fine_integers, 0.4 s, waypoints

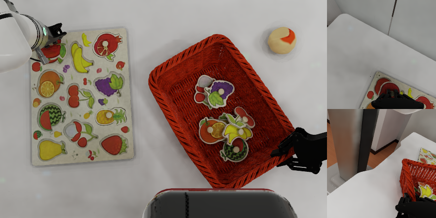R 174 -174 80, -19 72 -67, 81 51 31, 14. L 414 293 66, 23 9 -97, 46 -89 3, 11. Camera 139 39 851, 17 2 -99, 1 -100 -2
17375,-17403,7963,-10502,-22352,-8385,1401,41433,29328,6624,-29966,-7294,-3891,1125

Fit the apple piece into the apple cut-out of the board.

17381,-17402,7976,-10489,-22373,-8395,1022,41648,30311,4382,-30018,-6801,-3812,0
